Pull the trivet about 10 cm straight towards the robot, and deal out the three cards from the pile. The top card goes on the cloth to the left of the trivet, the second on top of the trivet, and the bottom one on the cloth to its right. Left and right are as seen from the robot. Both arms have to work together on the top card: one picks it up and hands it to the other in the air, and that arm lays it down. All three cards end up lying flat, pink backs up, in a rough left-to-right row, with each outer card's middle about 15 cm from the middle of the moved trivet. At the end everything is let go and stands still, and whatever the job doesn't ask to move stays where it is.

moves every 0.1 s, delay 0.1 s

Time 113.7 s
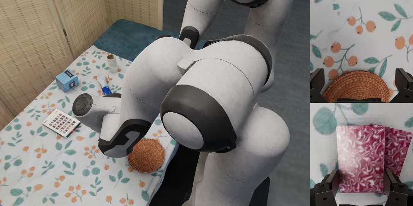C552 R514726441500600500578500563052e571570418 L470708372519594527558467574085e529568310

R503502500
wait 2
R498500501
R498500501
R498500501
R498501501
R499501501
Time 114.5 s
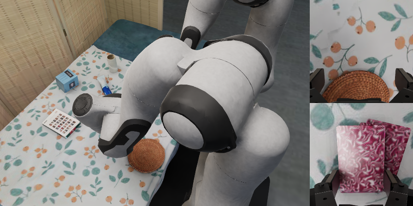C552 R515726441500600500578500563052e571570418 L470708372519594527558467574085e529568310

hold
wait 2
R499495499500499500490 L499496501498497499500
R498488498500498501490 L497493502497494497500
R494480492500492502490 L494488504495489495500
R491473487500486503490 L492484507493485494500
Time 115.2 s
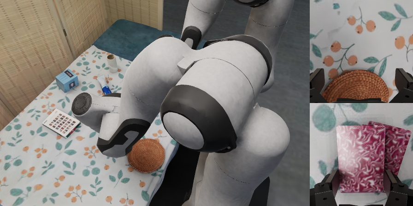C552 R515726441499600501576500565052e573569418 L470707372520594526556467576085e529568310

R490470480500482503490 L492482509492483493500
R490469476500481503490 L493482511492482493500
R490471473499479503490 L495484512492482493500
R489474472499478503490 L496485512492482492500
R489477472500477503490 L497487514492483492500
